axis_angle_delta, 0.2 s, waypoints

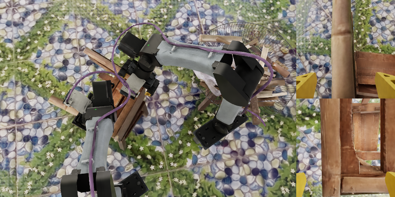R 294 -35 531, 1 38 -93, 88 44 19, 89. L 319 173 529, 54 40 -74, 52 -85 -8, 65. Camera 25 86 1348, 24 -16 -96, -55 -83 0

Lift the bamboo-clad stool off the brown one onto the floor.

right position: -0.4 0.0 0.0; rotation: -0.04 0.99 -0.10 0.9; gripper: 8.8
left gripper: 6.4
